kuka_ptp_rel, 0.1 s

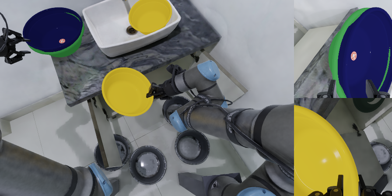R joints -61 -114 -132 2 125 50, 449 -40 46, 7 67 -74, -20 -72 -66, 22. L joints -50 -112 -102 -35 53 -32, 690 498 176, 62 -26 -74, 67 -31 68, 47. Camera 155 4 752, 38 -4 -93, -9 -100 0

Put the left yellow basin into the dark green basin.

R: PTP_REL {A1 0.39, A2 -2.07, A3 -1.71, A4 2.06, A5 0.97, A6 -1.19}
R: GRIP(0.2)
L: GRIP(47.7)
